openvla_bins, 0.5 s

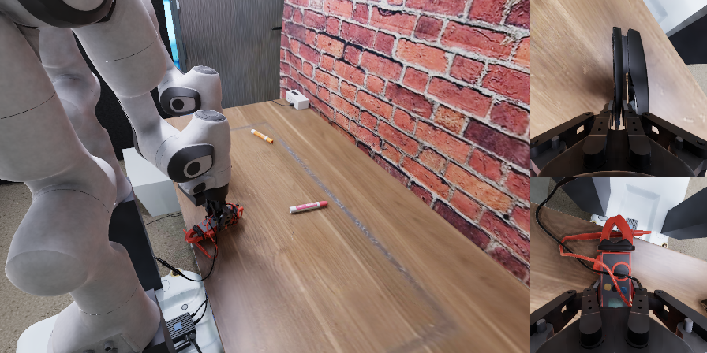R -139 126 899, -6 79 60, -65 -49 58, 38. L -182 -35 1095, -4 81 58, -96 -19 21, 11. Camera 688, 0 -79 -61

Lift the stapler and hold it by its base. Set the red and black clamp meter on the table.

167 122 95 128 92 100 0 156 106 101 90 98 130 0
